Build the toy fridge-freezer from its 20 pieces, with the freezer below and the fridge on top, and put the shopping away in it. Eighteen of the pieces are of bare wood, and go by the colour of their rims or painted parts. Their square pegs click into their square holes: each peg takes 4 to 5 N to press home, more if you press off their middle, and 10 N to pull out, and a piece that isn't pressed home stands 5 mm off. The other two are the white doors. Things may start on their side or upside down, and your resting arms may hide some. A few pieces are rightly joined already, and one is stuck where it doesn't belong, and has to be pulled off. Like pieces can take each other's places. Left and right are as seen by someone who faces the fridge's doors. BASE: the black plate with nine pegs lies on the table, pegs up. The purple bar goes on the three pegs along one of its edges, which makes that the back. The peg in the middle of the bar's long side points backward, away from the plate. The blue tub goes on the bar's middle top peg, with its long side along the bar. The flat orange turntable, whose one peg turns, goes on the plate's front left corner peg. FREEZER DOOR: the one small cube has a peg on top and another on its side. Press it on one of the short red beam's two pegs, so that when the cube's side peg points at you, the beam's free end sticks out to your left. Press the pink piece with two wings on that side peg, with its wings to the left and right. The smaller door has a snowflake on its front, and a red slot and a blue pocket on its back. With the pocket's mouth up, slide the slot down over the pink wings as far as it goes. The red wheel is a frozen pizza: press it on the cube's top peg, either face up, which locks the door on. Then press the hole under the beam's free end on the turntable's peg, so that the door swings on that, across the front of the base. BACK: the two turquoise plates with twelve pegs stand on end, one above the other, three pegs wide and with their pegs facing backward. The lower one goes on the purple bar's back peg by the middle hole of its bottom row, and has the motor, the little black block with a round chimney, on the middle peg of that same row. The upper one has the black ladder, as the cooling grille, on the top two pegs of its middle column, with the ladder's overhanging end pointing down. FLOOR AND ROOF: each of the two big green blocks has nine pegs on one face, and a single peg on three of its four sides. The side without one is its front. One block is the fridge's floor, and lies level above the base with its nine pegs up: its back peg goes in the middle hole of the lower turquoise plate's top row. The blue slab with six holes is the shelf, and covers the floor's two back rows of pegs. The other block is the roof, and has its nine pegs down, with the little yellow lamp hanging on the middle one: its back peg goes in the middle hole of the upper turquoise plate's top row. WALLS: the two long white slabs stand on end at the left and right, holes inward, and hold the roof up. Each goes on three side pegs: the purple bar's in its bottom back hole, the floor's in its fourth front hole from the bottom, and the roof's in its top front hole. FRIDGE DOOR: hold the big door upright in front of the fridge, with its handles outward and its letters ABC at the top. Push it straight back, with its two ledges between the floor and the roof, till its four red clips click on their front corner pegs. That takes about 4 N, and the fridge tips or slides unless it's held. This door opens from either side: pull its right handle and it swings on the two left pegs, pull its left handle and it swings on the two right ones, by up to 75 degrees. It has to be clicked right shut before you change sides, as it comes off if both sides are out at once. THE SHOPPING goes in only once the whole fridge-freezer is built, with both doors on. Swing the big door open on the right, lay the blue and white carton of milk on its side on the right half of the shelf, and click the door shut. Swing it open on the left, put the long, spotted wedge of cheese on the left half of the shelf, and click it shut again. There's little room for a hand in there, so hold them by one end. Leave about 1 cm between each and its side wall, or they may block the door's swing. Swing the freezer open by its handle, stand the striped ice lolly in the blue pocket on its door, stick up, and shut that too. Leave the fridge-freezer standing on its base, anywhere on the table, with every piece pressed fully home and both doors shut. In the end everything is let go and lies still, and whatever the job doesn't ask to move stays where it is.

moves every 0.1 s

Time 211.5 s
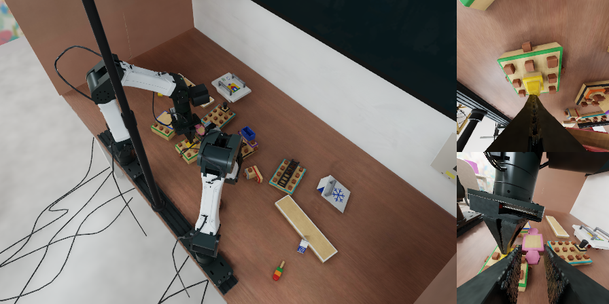C554 R475739449437510577575482563030 L463749444512597478589500545000

L502501501
L502501501
L502501501
L502501501
L502501500
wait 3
R513488496498502498490 L504487503501500497500
R526475493497503497490 L506474505502500496500
R537471489500504495490 L507468506502501495500
R544470488505505492490 L507467506503502494500
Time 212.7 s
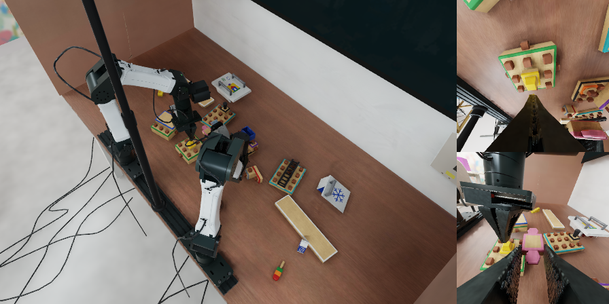C554 R484738446442518580580490560030 L464745445512597478589499545000

R539484486502503493490 L505470504503502494500
R536490482501502494490 L508471499504506492500
R535487480503501493490 L513470496505510489500
R534485480503501493490 L515470493506513488500
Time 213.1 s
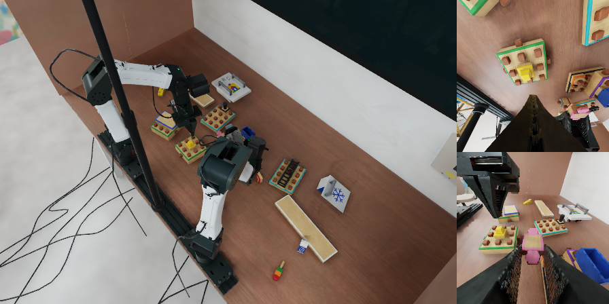C554 R497741440449526582584494554030 L466739446517596480591492541000

R532485477504501494490 L515473490506514488500
R532485476505501495490 L514477489506515488500
R531486474504501496490 L513479489506514488500
R527489471504501497490 L515481490507515487500
